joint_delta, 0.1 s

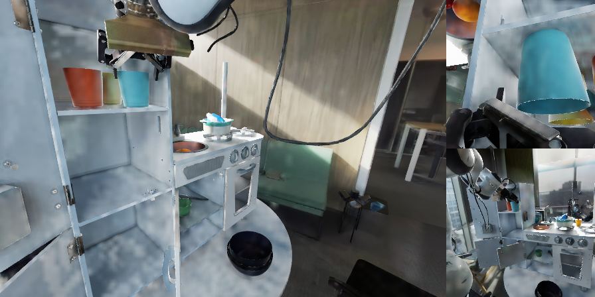R joints -5 -1 31 -107 -44 137 62, 658 233 673, 70 -16 -70, 22 98 -1, 87. Camera 131 413 643, 71 -65 -27, -67 -75 4

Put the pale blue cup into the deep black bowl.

R501519501520495502502501
